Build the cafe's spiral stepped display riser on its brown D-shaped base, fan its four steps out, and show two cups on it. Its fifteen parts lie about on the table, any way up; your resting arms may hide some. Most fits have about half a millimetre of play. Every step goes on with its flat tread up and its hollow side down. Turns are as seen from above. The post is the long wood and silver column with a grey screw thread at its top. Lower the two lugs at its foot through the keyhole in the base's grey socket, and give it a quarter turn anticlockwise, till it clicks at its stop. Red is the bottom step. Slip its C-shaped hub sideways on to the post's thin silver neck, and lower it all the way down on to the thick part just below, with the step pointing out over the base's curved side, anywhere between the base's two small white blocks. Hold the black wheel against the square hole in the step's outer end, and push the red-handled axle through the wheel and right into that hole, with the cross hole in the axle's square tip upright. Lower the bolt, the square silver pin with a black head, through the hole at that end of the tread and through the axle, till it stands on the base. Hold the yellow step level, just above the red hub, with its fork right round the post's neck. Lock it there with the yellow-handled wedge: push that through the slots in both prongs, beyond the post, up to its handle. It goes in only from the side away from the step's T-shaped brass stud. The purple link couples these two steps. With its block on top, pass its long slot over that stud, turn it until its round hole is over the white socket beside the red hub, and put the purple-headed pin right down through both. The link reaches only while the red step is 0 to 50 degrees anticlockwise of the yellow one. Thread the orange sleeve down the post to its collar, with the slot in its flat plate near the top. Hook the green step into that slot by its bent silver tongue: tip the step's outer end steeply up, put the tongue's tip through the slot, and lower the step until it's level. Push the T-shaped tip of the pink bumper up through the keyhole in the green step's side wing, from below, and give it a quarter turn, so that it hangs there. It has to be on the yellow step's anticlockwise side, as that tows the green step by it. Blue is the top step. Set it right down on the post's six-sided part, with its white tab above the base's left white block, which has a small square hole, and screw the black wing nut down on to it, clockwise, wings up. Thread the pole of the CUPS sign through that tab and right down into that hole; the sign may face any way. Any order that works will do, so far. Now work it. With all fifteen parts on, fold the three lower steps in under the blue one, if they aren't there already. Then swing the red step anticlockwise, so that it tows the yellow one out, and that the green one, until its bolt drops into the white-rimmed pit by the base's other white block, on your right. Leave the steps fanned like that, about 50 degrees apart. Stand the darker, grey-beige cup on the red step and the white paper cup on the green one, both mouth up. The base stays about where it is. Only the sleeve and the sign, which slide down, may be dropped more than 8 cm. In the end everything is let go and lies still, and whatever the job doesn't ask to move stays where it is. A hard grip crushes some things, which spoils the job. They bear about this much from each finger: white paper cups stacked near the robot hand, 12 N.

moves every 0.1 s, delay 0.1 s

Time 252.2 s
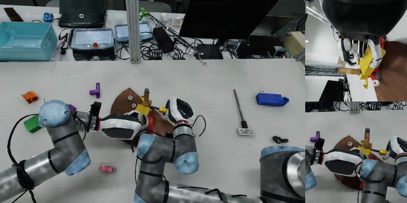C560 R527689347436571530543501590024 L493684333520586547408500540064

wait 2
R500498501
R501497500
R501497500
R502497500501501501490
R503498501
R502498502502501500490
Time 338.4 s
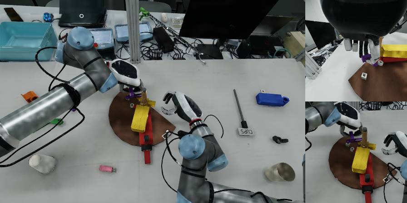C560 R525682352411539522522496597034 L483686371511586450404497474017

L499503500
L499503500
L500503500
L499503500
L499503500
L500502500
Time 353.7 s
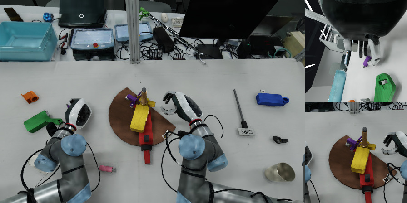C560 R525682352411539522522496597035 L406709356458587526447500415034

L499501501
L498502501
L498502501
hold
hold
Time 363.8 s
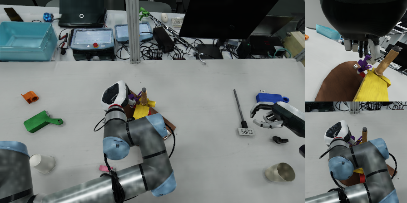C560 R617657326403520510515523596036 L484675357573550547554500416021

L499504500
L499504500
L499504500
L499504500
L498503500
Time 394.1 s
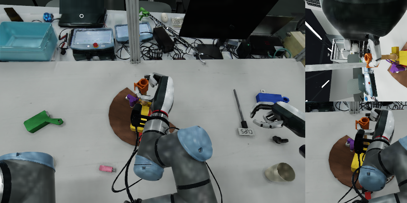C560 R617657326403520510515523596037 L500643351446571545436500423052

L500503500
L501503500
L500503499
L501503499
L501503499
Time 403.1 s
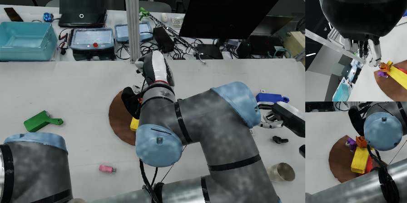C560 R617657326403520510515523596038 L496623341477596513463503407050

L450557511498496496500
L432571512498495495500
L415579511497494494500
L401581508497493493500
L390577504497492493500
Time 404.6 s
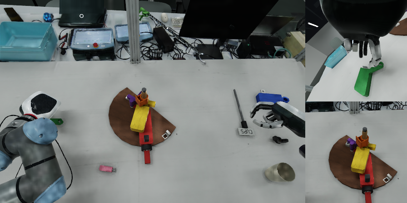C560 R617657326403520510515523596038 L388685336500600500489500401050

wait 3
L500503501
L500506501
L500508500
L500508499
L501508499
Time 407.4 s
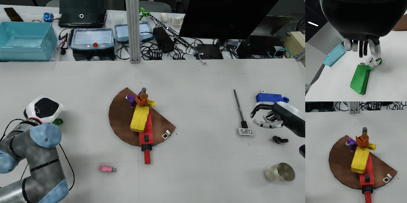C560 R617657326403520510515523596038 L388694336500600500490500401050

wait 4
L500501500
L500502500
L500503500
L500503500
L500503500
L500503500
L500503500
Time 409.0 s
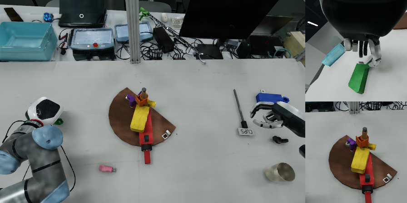C560 R617657326403520510515523596038 L388696336500600500490500401050

L500502500
L500503500
L500503500
L500503500
L500502500
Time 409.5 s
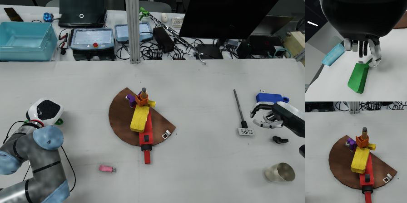C560 R617657326403520510515523596038 L388697336500600500490500401050

L500503500
L500503500
L500503500
L500502500
hold
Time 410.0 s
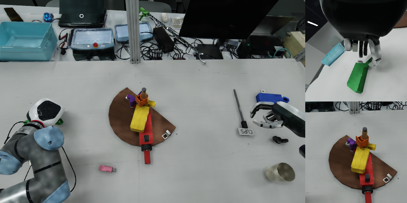C560 R617657326403520510515523596038 L388699336500600500490500401049

L500502500
L500503499500501500500
L500503499
L500503500
L501502500
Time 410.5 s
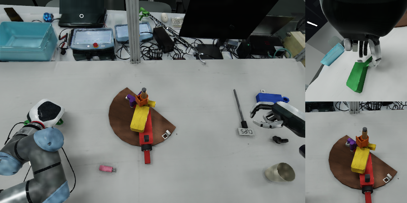C560 R617657326403520510515523596038 L387700336500600500489500401049

L500503500
L500502500
L500503500
L500503500
L500503500
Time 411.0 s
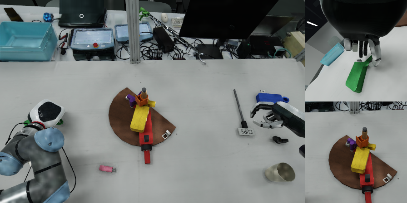C560 R617657326403520510515523596038 L387701336500600500489500401049

hold
L500501500
L500502499
L500503499
L500503500
L500503500
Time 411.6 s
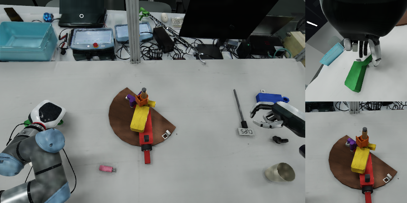C560 R617657326403520510515523596038 L387702336500600500489500401049

L500503500
L500503500
L500503500
L500503500
L500502500
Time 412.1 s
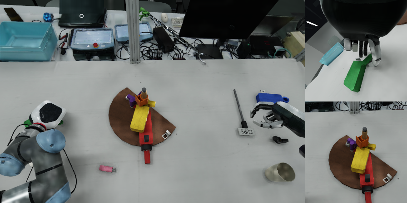C560 R617657326403520510515523596038 L387704336500600500489500401049

L500501500
L500502500500500500489
L500503500500500500489
L500503500
hold
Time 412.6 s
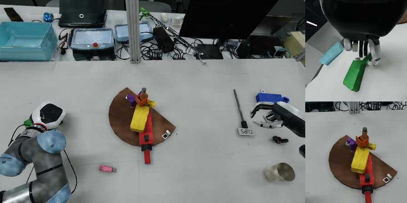C560 R617657326403520510515523596038 L387705336500600500489500401037

L500502500
L500502500
hold
hold
hold
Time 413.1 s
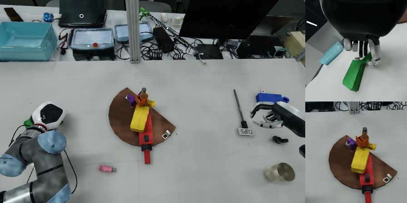C560 R617657326403520510515523596038 L387705336500600500489500401037

hold
L500500500500500500465
L500500500500500500465
L500500500499500500479
L500500500499500500479
L500500500499500500479
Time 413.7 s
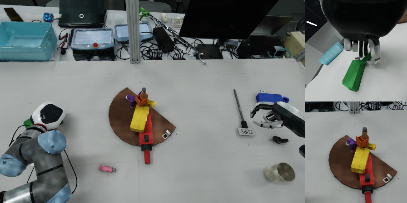C560 R617657326403520510515523596038 L387705336500600500489500401026

hold
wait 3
L500488500
L500476500
L504462499500499500490
L507459498500497500490
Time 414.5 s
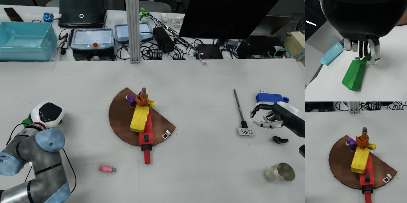C560 R617657326403520510515523596038 L388700335500600499489499401026

L517456495498494499490
L525456493497491499490
L531456490496489498490
L532456489497489498490
L520472493498493499490
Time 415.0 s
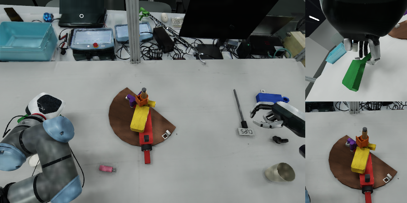C560 R617657326403520510515523596038 L397682332502600495500495400026

L509487498499497500490
hold
hold
L499498501
L499498501
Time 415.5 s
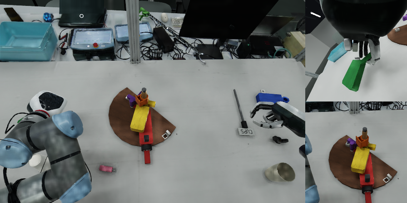C560 R617657326403520510515523596038 L400677330503600494505493400026

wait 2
L503502499500499500490
L512509497500496499490
L524520494499493499490
L538529489498490500490
L548532484498488501490
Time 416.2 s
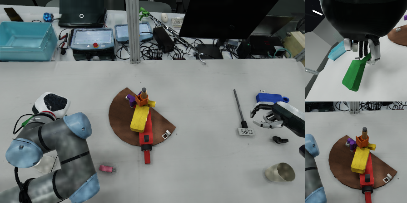C560 R617657326403520510515523596038 L405681329504600493510493401026

L557531480499486501490
L562527477501486501490
L564522474502486502490
L563515473503488502490
L559509474504490502490
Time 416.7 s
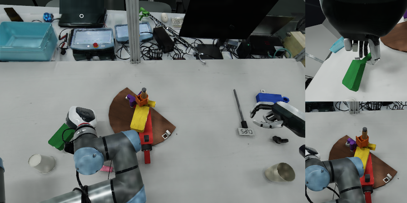C560 R617657326403520510515523596038 L430693320502600494531494405026

L551504476504493502490
L540502480504495502490
L526501487503497501490
L513501494
L504500497
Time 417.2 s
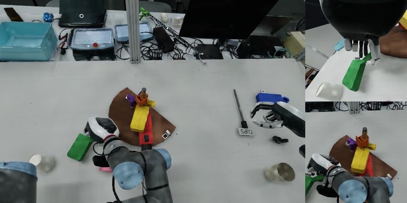C560 R617657326403520510515523596038 L449694312500600500541500409026

L501500498
hold
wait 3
L500504499
L500506500
L500507500
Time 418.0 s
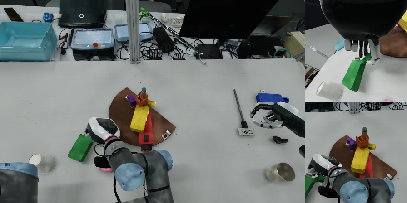C560 R617657326403520510515523596038 L449695311500600500541500409026

L500506500
L501505500
L501505500
L501504500
L502503500
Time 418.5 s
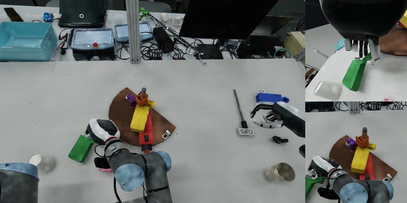C560 R617657326403520510515523596038 L449697311500600500541500409026

L502503500
L502503500
L502503500
L502502500
L502502500
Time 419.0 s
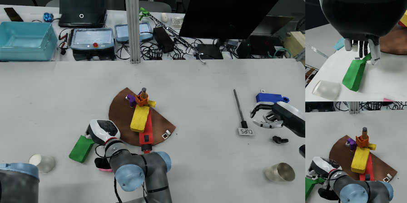C560 R617657326403520510515523596038 L449699311500600500541500409026

L501503501
L501503501
L501503500
L501502500499501500490
L502503500
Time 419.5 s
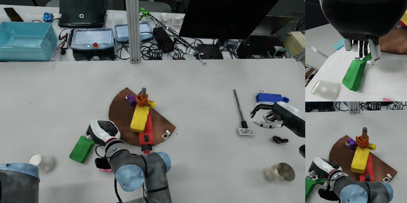C560 R617657326403520510515523596038 L449700311500600500541500409026

L501503500
L501502501
hold
hold
hold
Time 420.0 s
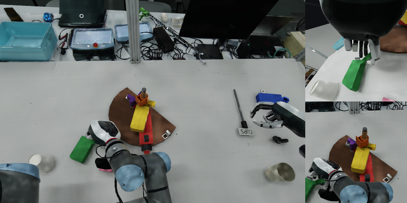C560 R617657326403520510515523596038 L449701311500600499540500408026

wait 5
L500501500
L500502500501499501490
L500503499
L500502499
L501502497
L500503498
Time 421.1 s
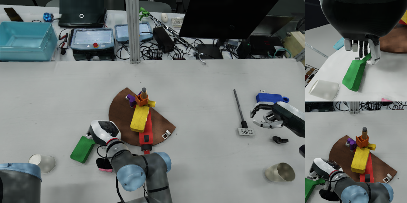C560 R617657326403520510515523596038 L449701312499600500541501409026

L500503498
L501503498
L501503498501501500490
L501504498
L501504498
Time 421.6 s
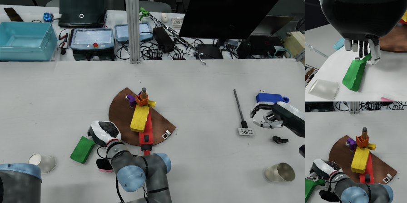C560 R617657326403520510515523596038 L449702311499600501541501409026

L500504498
L500504498
L501503499
L501503498
L501503498
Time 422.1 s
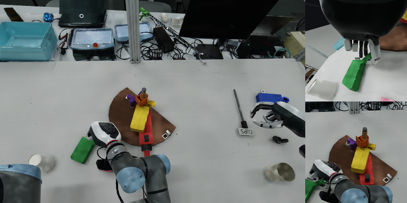C560 R617657326403520510515523596038 L449704311499600501540501408026

L501503498
L500504499
L501504499
L501504499
L501502499
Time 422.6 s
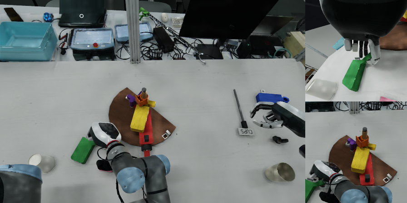C560 R617657326403520510515523596038 L449705311499600501540501408026

L501501498
L501501498
L501501498
hold
hold
L500500500
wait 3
L500500500500500500514
L500500500500500500510
L500500500500500500509
hold
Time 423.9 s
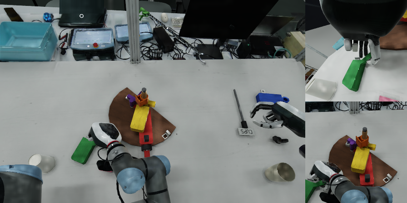C560 R617657326403520510515523596038 L449705311499600501540501408027

hold
hold
L500499500500500500512
L500497500500500500512
L500486500500500500508
L499475500500500500505
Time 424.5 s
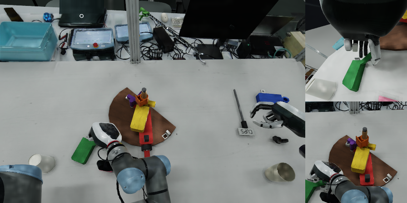C560 R617657326403520510515523596038 L450704311499600501540501408033

L498468501
L497467501
L497468501
L498467500
L498479501
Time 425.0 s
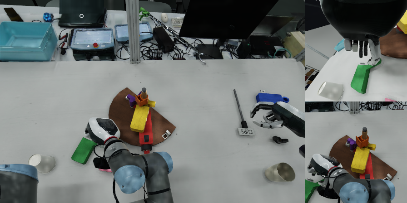C560 R617657326403520510515523596038 L450691311500600501540501408033

L498490501
L498500501
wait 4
L499480500500500501505
L499460500500500500505
L500464500
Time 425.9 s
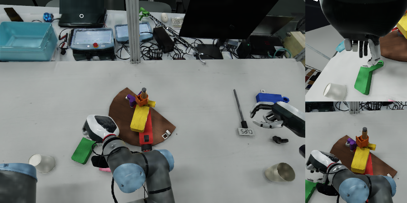C560 R617657326403520510515523596038 L449684311499600501540501408034

L500484500
hold
hold
L506508492499505503500
L519527473497517508500
L535548446495531515500
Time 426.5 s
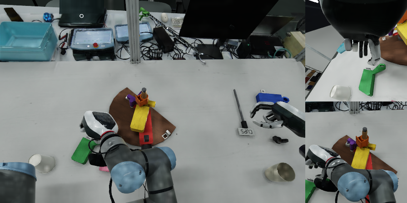C560 R617657326403520510515523596038 L450679310497600501537501407034

L545558424495539519500
L543551420497538518500
L530534438499527512500
L514515468500513505500
L504504491500503502500
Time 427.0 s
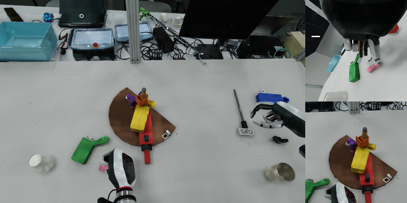C560 R617657326403520510515523596038 L466698282475597503488500401034

hold
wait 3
L501500500
L500501500
L500503500
L499503500
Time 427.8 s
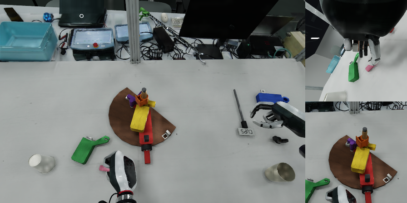C560 R617657326403520510515523596038 L466699281474596503487500401034

L499504500
L499503500
L499504500
L499503500500501499500
L498503500
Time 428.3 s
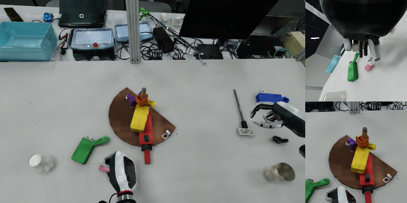C560 R617657326403520510515523596038 L466700280474596503487500401034

L498503500
L499503499
L499503499
L499503499
L499503499
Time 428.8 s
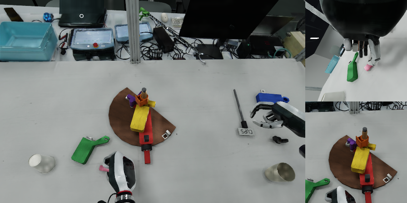C560 R617657326403520510515523596038 L466701281475597503486500401034

L499504499
L499504499
L499504499
L499504499
L499504499
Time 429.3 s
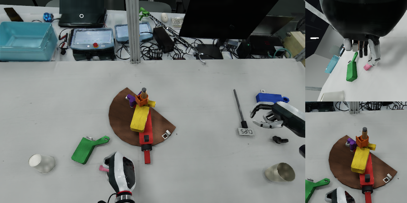C560 R617657326403520510515523596038 L465702280475597503486500401034

L499504499
L498503500
L499503500
L498503500
L499503500
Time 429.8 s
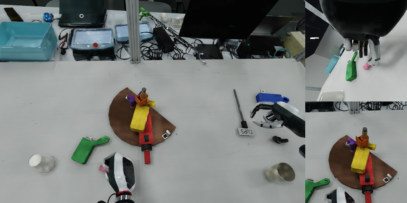C560 R617657326403520510515523596038 L465704280475597503486500401034

L499503500
L499503500
L499503500
L499503500
L498504500501501500500
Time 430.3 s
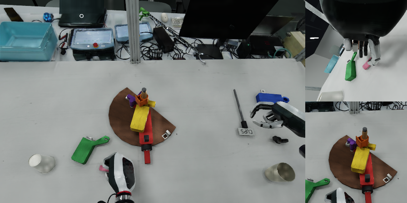C560 R617657326403520510515523596038 L465705280475597503486500401034

L498503500
L498504499
L499503499
L499503499
L499503499
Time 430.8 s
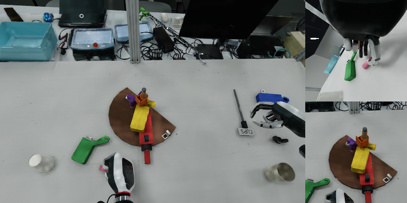C560 R617657326403520510515523596038 L465706280475597504485500401034

L499503499
L499504499
L499504499
L499504499
L499503500
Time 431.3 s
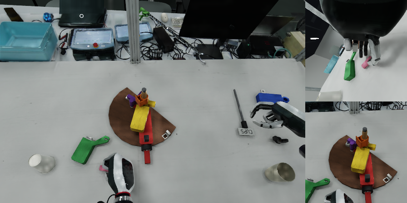C560 R617657326403520510515523596038 L464707280475597504485500401035

L499503500
L499504500
L498504500
L498504500500501500491
L499503500500501500491
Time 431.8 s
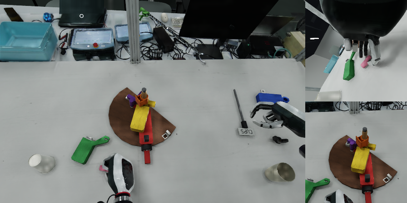C560 R617657326403520510515523596038 L464708280475597504485500401035

L499503500
L499502499
L499503499
L499503500
L499502500
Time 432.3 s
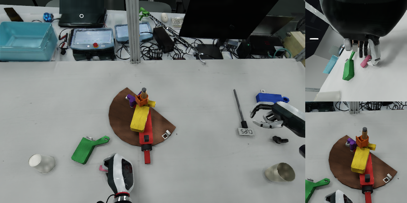C560 R617657326403520510515523596038 L464709280475597504485500401033

hold
hold
hold
L499501500500500500471
L499500500500500500471
L500500500500500500485
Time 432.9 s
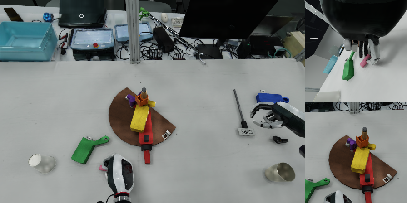C560 R617657326403520510515523596038 L464710280475597504484500401021

L500500500500500500485
L500500500500500500485
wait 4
L500486499
L500472499
L502466497497502495490
L504472494493505491490
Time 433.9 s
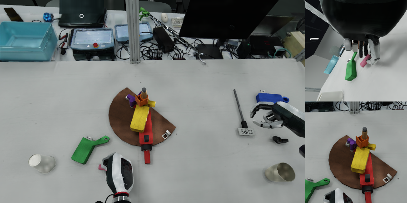C560 R617657326403520510515523596038 L464703280476597504484500401021

L506483491490507486490
L506492490490508485490
L506497491490508484490
L506498492490508484490
L506497492489508484490
